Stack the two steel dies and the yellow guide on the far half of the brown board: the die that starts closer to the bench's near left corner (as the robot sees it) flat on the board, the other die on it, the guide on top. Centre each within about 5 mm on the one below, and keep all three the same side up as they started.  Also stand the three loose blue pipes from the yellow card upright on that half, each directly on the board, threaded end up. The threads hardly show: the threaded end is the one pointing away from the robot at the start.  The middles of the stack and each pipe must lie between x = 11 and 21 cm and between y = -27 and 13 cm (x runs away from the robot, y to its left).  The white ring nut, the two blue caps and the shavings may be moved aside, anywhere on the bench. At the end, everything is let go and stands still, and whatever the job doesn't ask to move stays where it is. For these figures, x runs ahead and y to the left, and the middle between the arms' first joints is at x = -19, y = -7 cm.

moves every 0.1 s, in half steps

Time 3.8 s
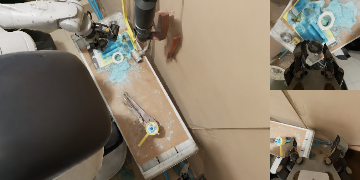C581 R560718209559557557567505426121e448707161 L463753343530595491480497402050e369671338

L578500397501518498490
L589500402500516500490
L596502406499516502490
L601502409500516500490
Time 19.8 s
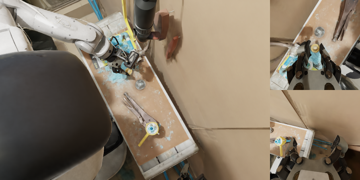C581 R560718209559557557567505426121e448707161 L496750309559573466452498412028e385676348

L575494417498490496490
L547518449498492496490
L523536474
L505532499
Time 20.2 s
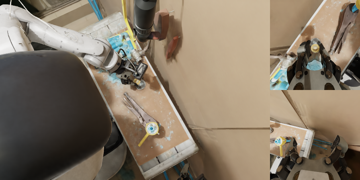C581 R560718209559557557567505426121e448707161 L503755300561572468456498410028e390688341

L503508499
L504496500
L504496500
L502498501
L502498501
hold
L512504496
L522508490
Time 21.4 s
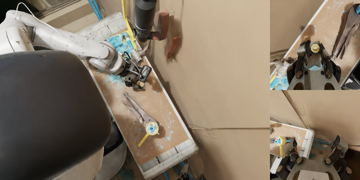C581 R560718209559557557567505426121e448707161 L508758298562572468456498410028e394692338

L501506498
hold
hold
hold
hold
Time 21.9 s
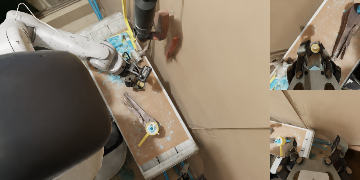C581 R560718209559557557567505426121e448707161 L508759298562572468456498410028e394692338

L500500500500500500515
L500500500500500500515
L500500500500500500512
hold
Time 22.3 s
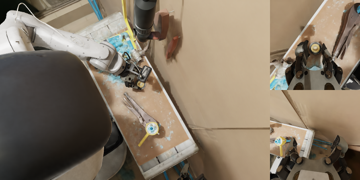C581 R560718209559557557567505426121e448707161 L508759298562572468456498410041e394692338

hold
hold
hold
L491468507502496501487
L485436514501492503487
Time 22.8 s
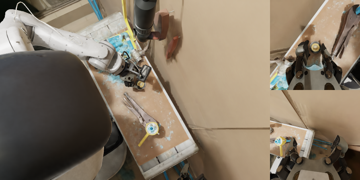C581 R560718209559557557567505426121e448707161 L507755299562572469458497409034e392690339

L448448544499476502491
L414478570501460503500
L388504575500454507500
L390506572500456507500e409422492
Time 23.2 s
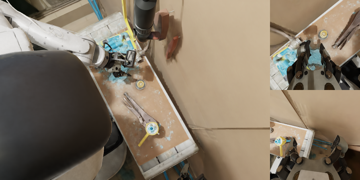C581 R560718209559557557567505426121e448707161 L492750313567573488485497401029e377676342

L386510574499456509500e419422484
L387510577499452506500
L387512577500452507500
L386510574499454509500
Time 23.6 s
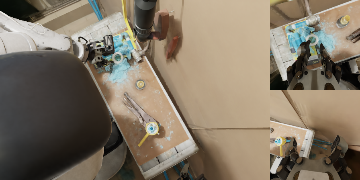C581 R560718209559557557567505426121e448707161 L470751329565575511520497402029e363662337

L391506573498456508500
L394506572498456508500
L427524552500470504500
L458542528501484503500e487518467
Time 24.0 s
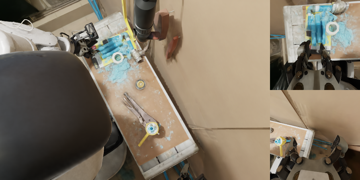C581 R560718209559557557567505426121e448707161 L454754341558577526544498410029e355655329

L482532510499494502500e495520481
L496508502
hold
hold
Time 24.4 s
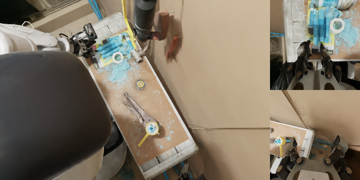C581 R560718209559557557567505426121e448707161 L452757342557578527545497411029e355658327

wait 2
L515512509
L533522519
L526526515
L510524506
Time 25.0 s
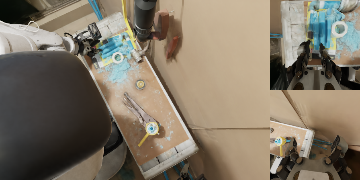C581 R560718209559557557567505426121e448707161 L456761345557578527545497411029e357662328

L501524498
L503520499
L503514499
L501510498
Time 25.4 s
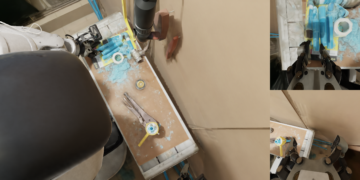C581 R560718209559557557567505426121e448707161 L456764344557578527545497411029e358665328

L501506498500498500479
L501504498500498500479
L502500501502500501488
L499500502502500501488
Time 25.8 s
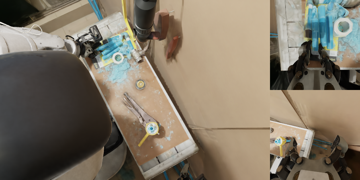C581 R560718209559557557567505426121e448707161 L457765344557578527546498411020e358666327

L499502502500500500488
hold
hold
hold
hold
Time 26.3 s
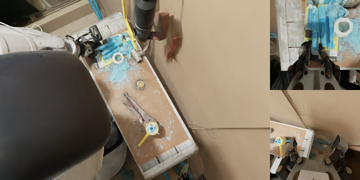C581 R560718209559557557567505426121e448707161 L457765344557578527546498411020e358665328

R477502531505496508460 L499464495501502498490
R451502562510492515460 L497428489502504497490
R432502587514488520460 L517416456506520482490
R425504595515486521460 L534424427509534470490
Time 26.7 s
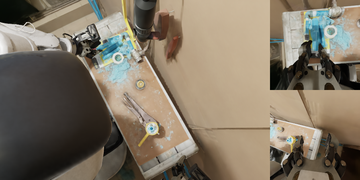C581 R550719221549559564570517430071e446707163 L460752339566571524537497407020e355658328

R423504598517486522472 L542444411507542465490
R423504598519486523486 L547458409508544463490
R424502599518484525500e494496499 L552472410505544468490e512524507
R422502600516484524500e500498493 L562474409501548468490e521540512
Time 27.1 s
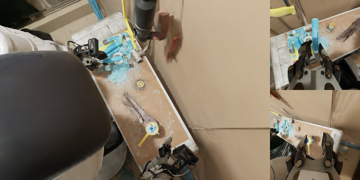C581 R534719241533557575571538441050e444707166 L470743319586551500503495400020e357658330

R421504597515484521500 L571474412498548468490
R421504597516486524500 L575480414497550470490
R423502598516486524500 L580480413495550469490
R423502598516486524500e503506514 L580480417495550469490
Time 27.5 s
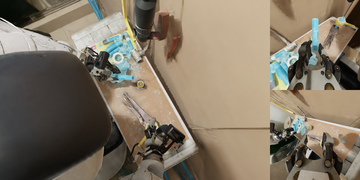C581 R518719260516552584569555452050e442707170 L484739300589531466465495406020e365671334

R423502598516486524500e506506513 L571480428495542474490
R421504597517484522500 L561482441497534477490
R431502589515486521500 L537488466498520487490
R439500578512490519500 L517494491499504495490
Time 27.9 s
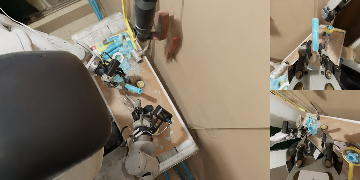C581 R504720278500544590563570465050e442708174 L493737291583520448447499415020e374682334

R469498544508494510500 Le498506492
R488498516
hold
hold
